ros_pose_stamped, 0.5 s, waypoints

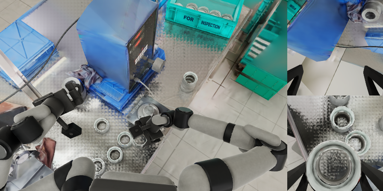R 243 6 130, -34 47 -81, 82 58 -1, 68. L 281 238 446, 78 -4 -62, -29 86 -42, 89. Camera -38 -20 1115, 44 3 -90, 7 -100 1
right_pose: {position: {x: 0.2428, y: 0.0060, z: 0.1297}, orientation: {x: -0.440, y: -0.845, z: -0.137, w: 0.272}}
right_gripper: {position: 0.0681}
left_pose: {position: {x: 0.2808, y: 0.2384, z: 0.4459}, orientation: {x: -0.228, y: 0.871, z: -0.131, w: 0.415}}
left_gripper: {position: 0.0888}

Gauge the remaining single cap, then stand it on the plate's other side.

right_pose: {position: {x: 0.1994, y: 0.0211, z: 0.0756}, orientation: {x: -0.418, y: -0.855, z: -0.136, w: 0.275}}
right_gripper: {position: 0.0273}
